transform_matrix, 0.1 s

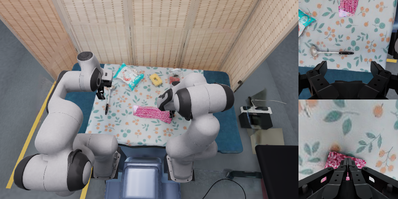R 299 -196 31, -26 1 -97, -97 2 26, 1. L 330 249 315, 2 -2 -100, -100 -1 -2, 85. Camera -179 -42 1205, 46 1 -89, 3 -100 0
right matrix: -0.021 -0.965 -0.260 0.299 -1.000 0.020 0.007 -0.196 -0.002 0.260 -0.966 0.031; gripper: 0.001
left matrix: 0.013 -1.000 0.016 0.330 -1.000 -0.014 -0.025 0.249 0.025 -0.016 -1.000 0.315; gripper: 0.085

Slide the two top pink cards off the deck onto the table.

right matrix: -0.019 -0.963 -0.270 0.298 -1.000 0.019 0.005 -0.195 0.000 0.270 -0.963 0.014; gripper: 0.000
